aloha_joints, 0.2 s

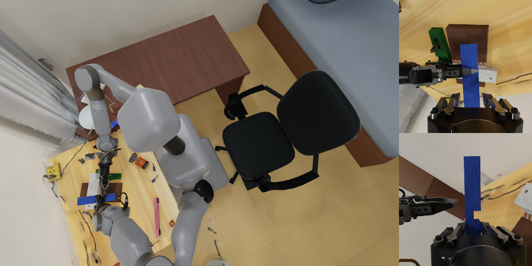R joints -131 -39 61 115 140 15 -28, 457 7 106, 42 88 -23, 42 -41 -81, 26. L joints 95 58 -63 -123 27 -8 12, 472 12 162, 47 -46 -75, 47 85 -23, 41. Camera -7 210 1188, -13 -28 -95, -90 43 0
[1.660, 1.014, -1.095, -2.143, 0.473, -0.138, 0.210, 0.47, -2.282, -0.688, 1.061, 2.010, 2.441, 0.258, -0.481, 0.30]

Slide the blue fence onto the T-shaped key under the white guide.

[1.579, 0.977, -1.095, -2.142, 0.337, -0.251, 0.235, 0.46, -2.228, -0.719, 0.997, 1.944, 2.219, 0.293, -0.499, 0.00]
